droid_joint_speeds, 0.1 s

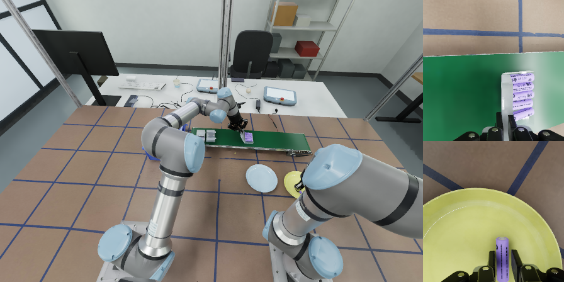R joints 56 -89 142 -142 -92 113, 352 -456 26, -2 -1 -100, -55 84 0, 21. L joints -110 -135 -63 -63 66 -21, 678 -130 134, -1 -42 -91, -2 -91 42, 9. Camera -115 29 936, 66 3 -75, 6 -100 2

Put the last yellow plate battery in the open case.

[0.00, 0.02, 0.01, -0.03, 0.00, 0.00, 1.00, 0.00, 0.00, 0.00, 0.00, 0.00, 0.00, 0.99]
